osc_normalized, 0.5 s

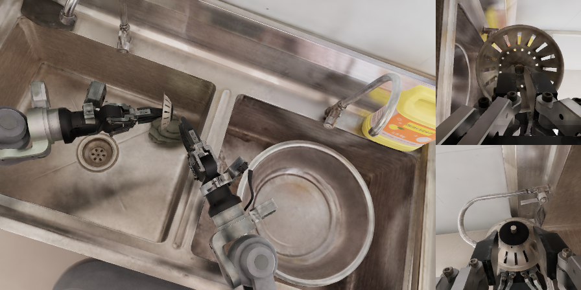R 421 57 122, 71 70 -1, 0 -1 -100, 39. L 430 106 123, 50 -87 -2, 3 0 100, 11. Camera 139 49 863, 34 -9 -94, 29 -94 19

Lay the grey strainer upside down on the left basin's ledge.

[0.025, 0.024, 0.010, 0.000, 0.000, 0.000, 0.54, -0.003, 0.000, -0.001, 0.000, 0.000, 0.000, 1.00]
